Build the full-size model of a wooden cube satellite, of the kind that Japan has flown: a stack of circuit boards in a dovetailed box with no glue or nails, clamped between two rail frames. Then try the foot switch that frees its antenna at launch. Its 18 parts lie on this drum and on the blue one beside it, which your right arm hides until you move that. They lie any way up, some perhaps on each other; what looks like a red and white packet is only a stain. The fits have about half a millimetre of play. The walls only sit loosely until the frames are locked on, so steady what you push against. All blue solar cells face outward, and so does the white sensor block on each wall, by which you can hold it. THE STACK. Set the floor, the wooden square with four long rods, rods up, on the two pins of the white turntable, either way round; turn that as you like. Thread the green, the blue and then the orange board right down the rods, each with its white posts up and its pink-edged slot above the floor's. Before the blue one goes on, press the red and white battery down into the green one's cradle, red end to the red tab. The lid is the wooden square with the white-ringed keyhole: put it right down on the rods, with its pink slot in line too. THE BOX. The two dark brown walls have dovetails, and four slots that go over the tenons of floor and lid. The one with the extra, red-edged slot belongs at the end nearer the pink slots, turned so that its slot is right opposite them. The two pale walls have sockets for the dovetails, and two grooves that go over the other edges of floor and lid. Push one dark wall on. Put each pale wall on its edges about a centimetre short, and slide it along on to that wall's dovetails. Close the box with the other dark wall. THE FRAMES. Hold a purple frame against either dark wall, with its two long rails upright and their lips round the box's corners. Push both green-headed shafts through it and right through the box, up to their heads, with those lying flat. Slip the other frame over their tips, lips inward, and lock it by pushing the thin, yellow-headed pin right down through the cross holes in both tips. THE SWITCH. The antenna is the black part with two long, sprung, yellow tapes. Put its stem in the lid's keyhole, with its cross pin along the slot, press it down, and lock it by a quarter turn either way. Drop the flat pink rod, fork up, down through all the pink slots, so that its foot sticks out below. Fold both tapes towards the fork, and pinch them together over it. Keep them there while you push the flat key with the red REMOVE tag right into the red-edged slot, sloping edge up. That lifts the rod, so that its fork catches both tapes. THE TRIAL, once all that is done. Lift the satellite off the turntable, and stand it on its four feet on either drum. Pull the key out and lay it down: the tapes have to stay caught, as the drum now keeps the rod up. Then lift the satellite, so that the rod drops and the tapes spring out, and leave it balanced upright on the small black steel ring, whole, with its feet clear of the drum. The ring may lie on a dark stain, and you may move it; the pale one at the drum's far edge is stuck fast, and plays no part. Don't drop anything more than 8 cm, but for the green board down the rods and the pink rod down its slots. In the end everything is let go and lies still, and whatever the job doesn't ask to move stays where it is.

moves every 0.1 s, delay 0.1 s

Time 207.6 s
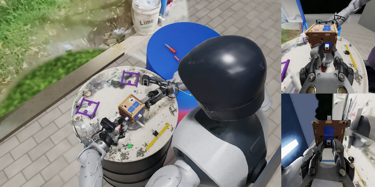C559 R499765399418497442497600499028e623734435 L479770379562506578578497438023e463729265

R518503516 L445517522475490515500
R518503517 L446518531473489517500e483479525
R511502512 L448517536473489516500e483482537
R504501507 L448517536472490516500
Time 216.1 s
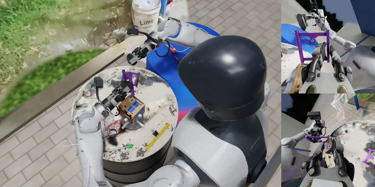C559 R482721429427523436465568565024e602717443 L489719400573474564533432435009e462734284

R485508484
R486506486
R487506486
R492504492499500500475
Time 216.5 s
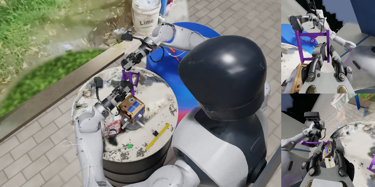C559 R476724423427523436464568565024e598718443 L489719400573474564533432435009e462734284

R498503497499500500475
R500502500499500500488
R500501499499500500492
R500501499499500500492
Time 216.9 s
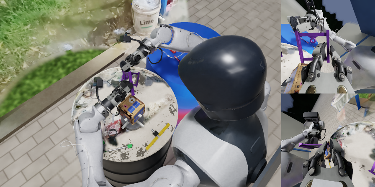C559 R475724422427523435464568564008e596719442 L489718400573474564533432435009e462734284

R500501499499500500492
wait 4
L500501500500500500516
L500500500500500500516
L500500500500500500513
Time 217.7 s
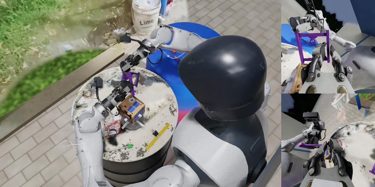C559 R475725422427522435464569564008e596719442 L488718400573474564533432435021e462734284

hold
hold
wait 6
L493503494
L486505487
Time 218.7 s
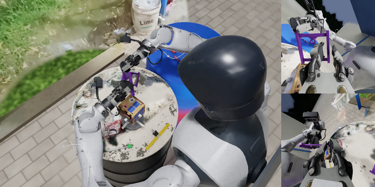C559 R475725422427522435464568564008e595719442 L488718400573474563533432434024e462734282

R486498499504498501492 L473516478499497504500
R471496498507496503492 L465524472499494507500e505503474
R451490487513492507492 L463537473498485516500e511505461
R438489479518489509492 L467546476498478523500
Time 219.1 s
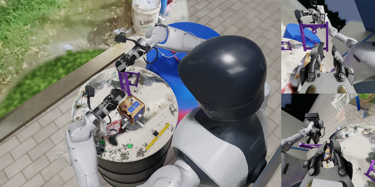C559 R465724421430527434457559569008e584715439 L475728390568484572549437440024e464734272

R446491458523485511492 L471547475497478525500
R459496444526483512492 L473548475497478524500
R484514438525484511492e478502485 L472548475497478524500
R502530438523486510492e499517496 L473549474496479524500
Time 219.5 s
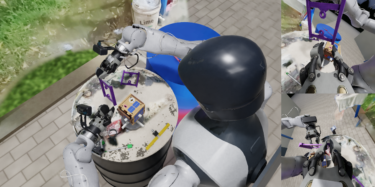C559 R448724402439541432435523572008e566711432 L462748381541508591586462465024e471734254

R520546449515488508492 L473547474497478525500e530503465
R530556464510491505492 L474548474497478525500e532507470
R535560478508495503492 L482539479498483518500
R536556481507495502492 L489529484498489512500
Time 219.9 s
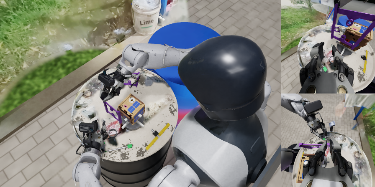C559 R458744385444548433424501565008e571720433 L450766372506521598600494495024e481735243

R528533495504497501492 L495514492499494506500
R518513508 L501504498
R508501510 L502499500
R503501504
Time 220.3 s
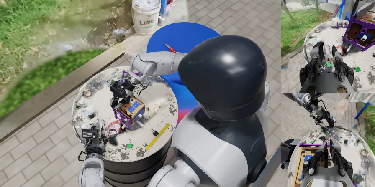C559 R466752385445550433422498563008e578725435 L449769370500521598600500501024e484735240

hold
hold
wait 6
R502500502
R504500503500500501492
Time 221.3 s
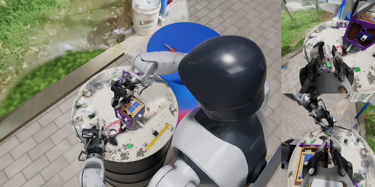C559 R466753386445550433422498563008e580725436 L449769370500521598600500501024e484735240

R505500504
R505500504
R505500505
R504500504
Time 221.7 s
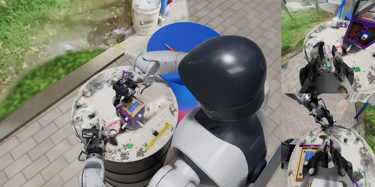C559 R468753388444550434422498563008e582725436 L449769370500521598600500501024e484735240

R503500502
hold
hold
hold
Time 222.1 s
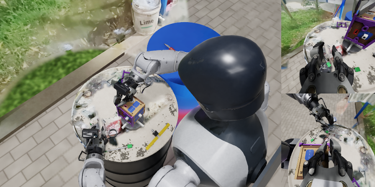C559 R469753388444550433422498563008e582725437 L449769370500521598600500501024e484734240

hold
L500505498494497498500
L500509496488494496500
L504513494480491493500
L505517491474488491500
L507515491473489491506
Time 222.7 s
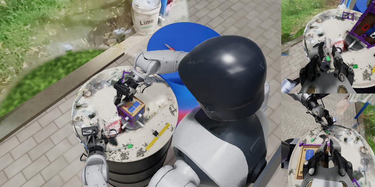C559 R469753388444550433422498563008e583725437 L448776367490545589599493515024e482732239

L506513493473489491506
L505513494473488491508
L506512496474488492506
L506512497474488492500
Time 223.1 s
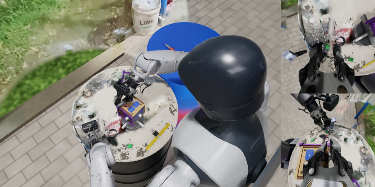C559 R469753388444550433422498563008e583725437 L450784362484579559592491538032e476734248

L504513496474487491500
L502510499480490493500
L501507501485494495500
L501503501492497498500e487490516
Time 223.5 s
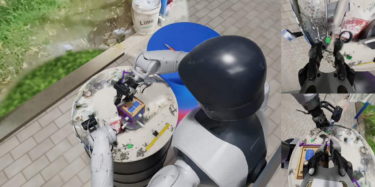C559 R469753388444550433422498563008e583725437 L452790359488597523583497556034e469738265

L500500502e491490504
hold
hold
hold
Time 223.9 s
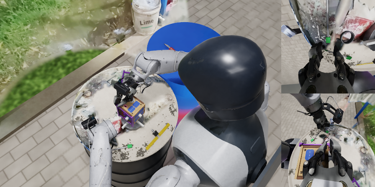C559 R469753388444550433422498563008e583725437 L452790359487597521582498557034e466736268

hold
L500503501
L499507501500501500500
L499510501
L500511500500501499500e493489498
L500511500e491486498
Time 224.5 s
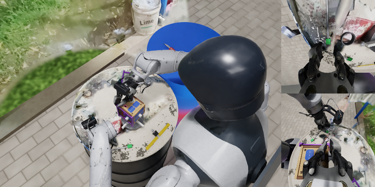C559 R469753388444550433422498563008e583725437 L452793360489597522583497555034e466736268

L495509498499501501500
L497509500
L498509500500501500500
L500507500e495492501
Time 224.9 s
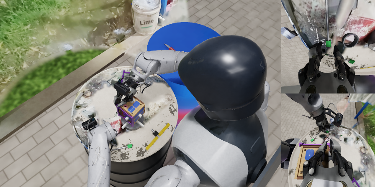C559 R469753388444550433422498563008e583725437 L450796360488597522584498554034e464733267

L501507499499501499500e494491501
L497506499
L498506500
L500506501
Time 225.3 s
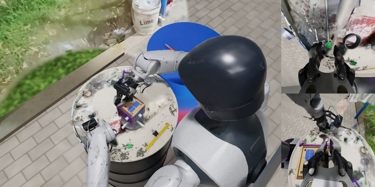C559 R469753388444550433422498563008e583725437 L450799360489597522585498553034e463731268

L501506500
L501504499e497495500
L500502499e496494500
L500500500
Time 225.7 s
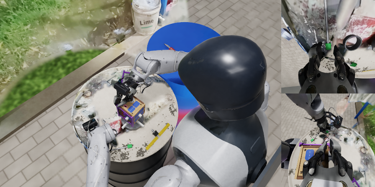C559 R469753388444550433422498563008e583725437 L450800360489597522585498553034e463731268

hold
hold
hold
L500501499
L500502498
L500502498
L500501498
L500501498
L500501499
L501501499
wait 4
L500501499500501500466
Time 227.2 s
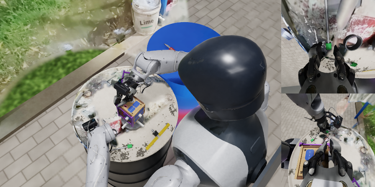C559 R469753388444550433422498563008e583725437 L450800360489597522585498553034e462730268

L500501499500501500466
L501501500500500500479
L501501500500500500484
L501501500500500500484
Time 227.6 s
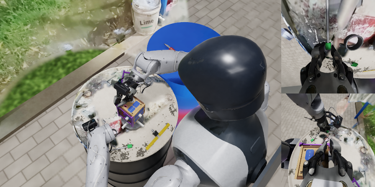C559 R469753388444550433422498563008e583725437 L450800360488597522585498553017e462730268

L501501500500501500484
hold
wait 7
L501492500
L501483500
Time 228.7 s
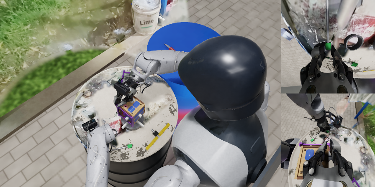C559 R469753388444550433422498563008e583725437 L450800360489597522585498553017e462730268

L499467501501505501490
L498457502502511501490
L497461500502521501490
L498469497502528501490e492473489
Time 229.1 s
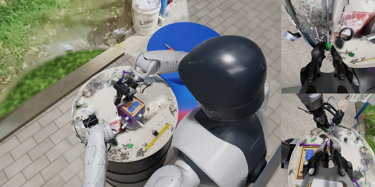C559 R469753388444550433422498563008e583725437 L452789359493597523591497540017e460725266

L498473495502529501490e493472489
L497472495502529502490
L498473495501529501490
L499473495501529501490
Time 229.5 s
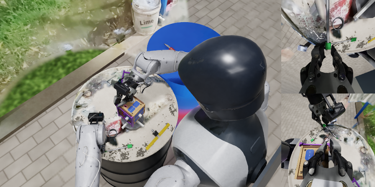C559 R469753388444550433422498563008e583725437 L453778356504597525600496496017e458716262

L497472496502529501490
L497472495502529501490
L498472497502528501490e494480503
L500473499502528501490e493478506
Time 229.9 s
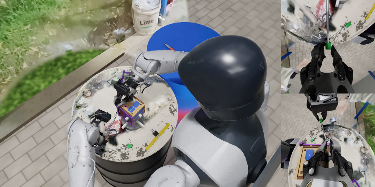C559 R469753388444550433422498563008e583725437 L455767352517596521585496447017e457711262

L502482506501516502490
L505491512501504502490
L506496509
L501497504e498495502
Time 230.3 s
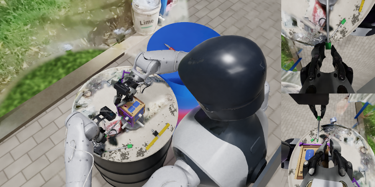C559 R469753388444550433422498563008e583725437 L457763354519596519577497436017e455707264

L499498502e499494500
L497497501
L498497501
L498497502
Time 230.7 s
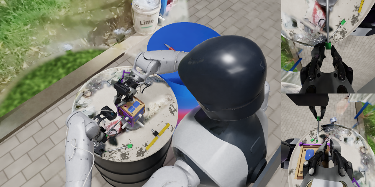C559 R469753388444550433422498563008e583725437 L457763354519596519576497436017e455707265

L499498501
hold
hold
hold
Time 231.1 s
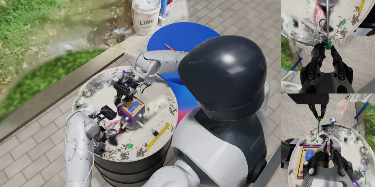C559 R469753388444550433422498563008e583725437 L456763355518596519576498436017e455706265

hold
L500500501
L500499502
L502499503
L503500503e497489503
L504500504e497486504
L502499504
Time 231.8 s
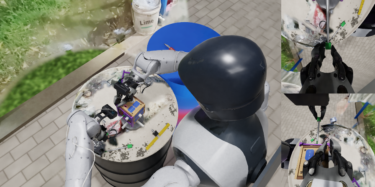C559 R469753388444550433422498563008e583725437 L457763356519596520577498436017e454705266

L503499505
L505500506
L504500504
L504500504e498489505
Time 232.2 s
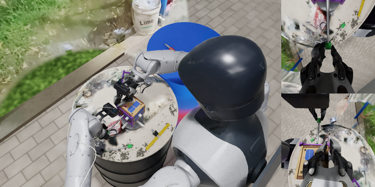C559 R469753388444550433422498563008e583725437 L459762358519596520577498436017e454703267

L504500505e497487506
L502499504
L502500502
hold
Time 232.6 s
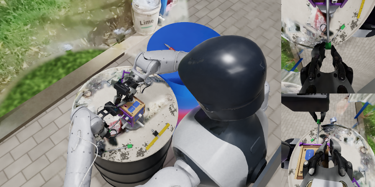C559 R469753388444550433422498563008e583725437 L460762359518596519577498436017e453700269

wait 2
L505500506
L510500513
L513500515
L512500515
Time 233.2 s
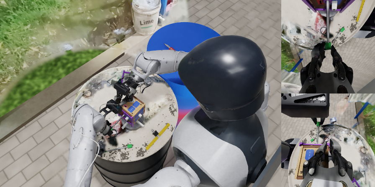C559 R469753388444550433422498563008e583725437 L464762364519596520577498436017e452700272

L507500508e498493510
L502500502e499492504
hold
hold
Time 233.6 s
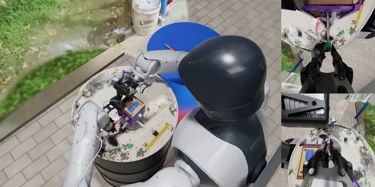C559 R469753388444550433422498563008e583725437 L465762366518596519576499435017e452699275

R499500500500500500514
R499500500500500500513
R500500500500500500510
hold
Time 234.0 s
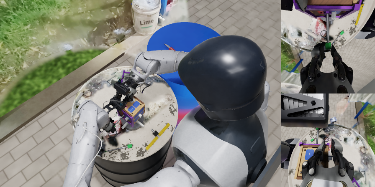C559 R469753388444550433422498563020e583725437 L465762366518596519576498436017e452699275

hold
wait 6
R505495507
R511490513
R517479519491504494500
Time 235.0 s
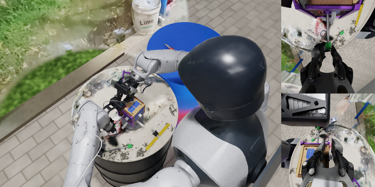C559 R470751389445550433422498563020e584725437 L465762366519596519576498436017e452699275

R522472519482507487500
R522476519478509483500
R522482515475509482500
R525491515474509481489
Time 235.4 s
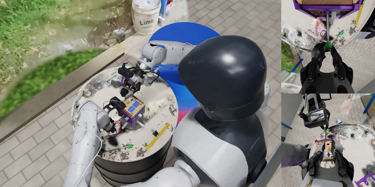C559 R480740395448537424433538564020e593721441 L465762366519596519576498436017e452699275

R527495516474509481489
R529503514474509480494
R529508513474509480500
R529517513474509480490e531518495
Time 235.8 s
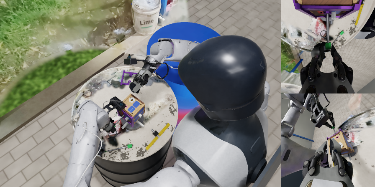C559 R489737400446523419454572551009e602722442 L465762366518596519576498436017e452699275

R529523513474509480490e531519493
R525538511473509481500
R522552510474508481500
R516562505477507482500
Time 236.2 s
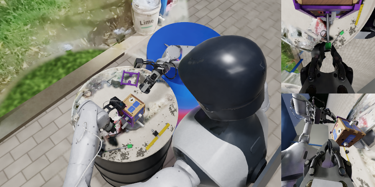C559 R500750406439505421485597517000e612730439 L465762366518596519576498436017e452699275

R510562500480507485500
R501537493489503492500
R496515489497500497500
R495500493e498507496
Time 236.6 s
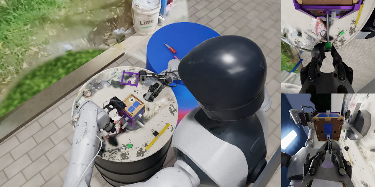C559 R502766405435500424499600501000e614736436 L465762366518596519576498436017e452699275

R498500497e500505497
hold
hold
hold
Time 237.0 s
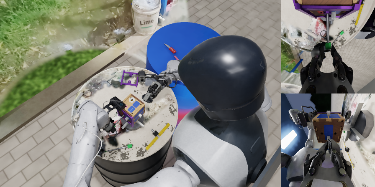C559 R501766404435500424499600501000e613737435 L465762366518596519576498436017e452699275

hold
R499501497
R497501495
R496500494
R497500493
R498501494
R498501496
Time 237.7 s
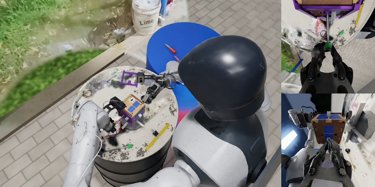C559 R500765402435500424499600501000e612738435 L465762366518596519576498436017e452699275

R498501496
R498501496
R498501496
R500500500
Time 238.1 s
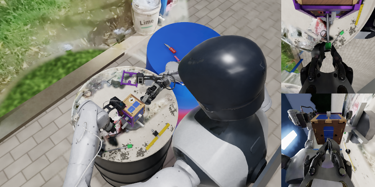C559 R499765402435500424499600501000e612738435 L465762366518596519576498436017e452699275

hold
hold
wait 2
L506500508
L513500516
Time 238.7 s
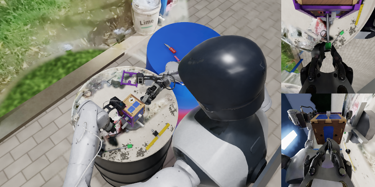C559 R499766402435500424499600501000e612738435 L466762366518596519577498436017e451699276

L517499520
L516499519
L510499511e499493513
L504500504e499493505
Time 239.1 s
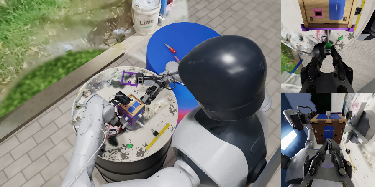C559 R499766402435500424499600501000e612738435 L472762373519596519577498436017e451699282

hold
hold
L503500503
L505500506
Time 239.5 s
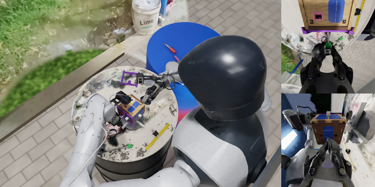C559 R499766402435500424499600501000e612738435 L472762373518596519577498436017e451697283

L505500506
L505500505
L505500505e500490507
L505500506e500489507
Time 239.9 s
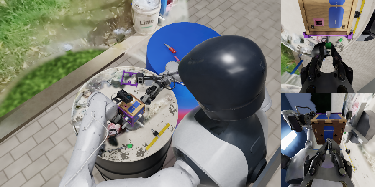C559 R499766402435500424499600501000e612738435 L473762375518596519577498436017e451697285

L500500500
L500500500500500500490
hold
hold
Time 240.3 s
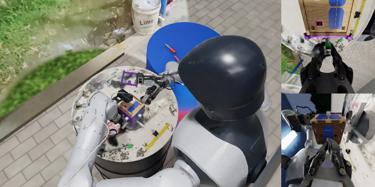C559 R499765402435500424499600501000e612738435 L473762375518597519577498436017e451695286

hold
L502500502
L504500504
L503500504
L502500502
hold
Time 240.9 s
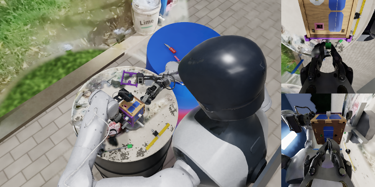C559 R499765402435500424499600501000e612738435 L474762376518597519577498436017e451694287

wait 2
L501500500500500500514
L500500500500500500511
L500500500500500500508
hold
